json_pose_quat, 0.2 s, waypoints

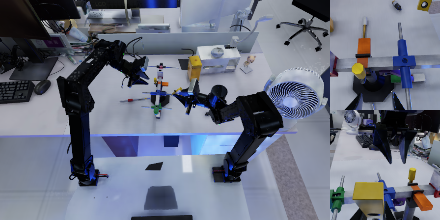R 314 -80 182, 34 94 0, 94 -34 8, 16. L 401 56 176, -10 -75 -65, -99 14 -1, 29. Camera -195 -25 835, 54 0 -84, -3 -100 -1
{"right": {"position": [0.314, -0.080, 0.182], "rotation": [0.383, -0.563, -0.427, -0.595], "gripper": 0.016}, "left": {"position": [0.401, 0.056, 0.176], "rotation": [0.311, 0.595, -0.687, 0.277], "gripper": 0.029}}

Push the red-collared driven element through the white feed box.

{"right": {"gripper": 0.000}, "left": {"position": [0.411, 0.085, 0.159], "rotation": [0.311, 0.607, -0.668, 0.299], "gripper": 0.036}}
